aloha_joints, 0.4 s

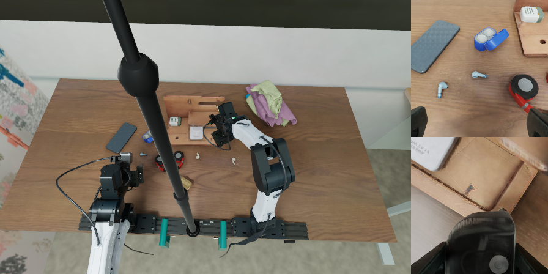R joints 21 104 68 -35 -5 -12, 367 -101 79, 28 19 -94, 55 -84 -1, 48. L joints 1 11 18 -42 2 0, 195 253 145, 83 1 -56, 1 -100 1, 78. Camera -152 -36 1001, 49 0 -87, 3 -100 1
[0.024, 0.186, 0.310, -0.731, 0.031, 0.006, 0.86, 0.368, 1.807, 1.185, -0.607, -0.095, -0.217, 0.53]

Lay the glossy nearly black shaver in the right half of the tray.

[0.024, 0.186, 0.310, -0.731, 0.031, 0.006, 0.86, 0.516, 2.008, 1.364, -0.582, 0.133, 0.434, 0.46]
